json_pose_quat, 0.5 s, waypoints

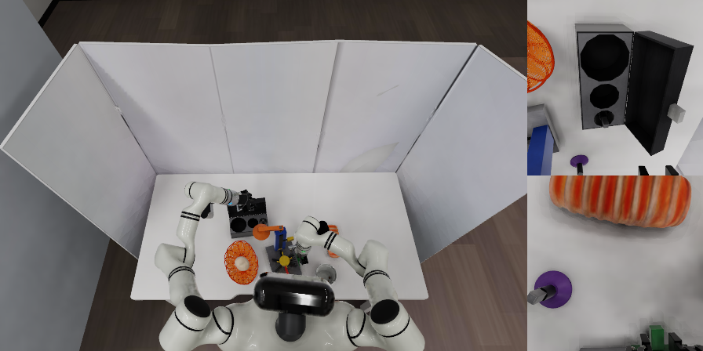R 304 -78 31, 1 -1 -100, -96 -27 -1, 24. L 475 120 194, 28 -49 -82, 96 18 22, 22. Camera -84 42 1311, 52 3 -85, 2 -100 -2
{"right": {"position": [0.304, -0.078, 0.031], "rotation": [0.001, 0.798, -0.602, 0.006], "gripper": 0.024}, "left": {"position": [0.475, 0.120, 0.194], "rotation": [0.281, 0.635, 0.713, -0.093], "gripper": 0.022}}

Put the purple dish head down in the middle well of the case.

{"right": {"position": [0.346, -0.106, 0.047], "rotation": [-0.174, 0.925, -0.335, 0.044]}, "left": {"rotation": [0.280, 0.636, 0.713, -0.093], "gripper": 0.021}}
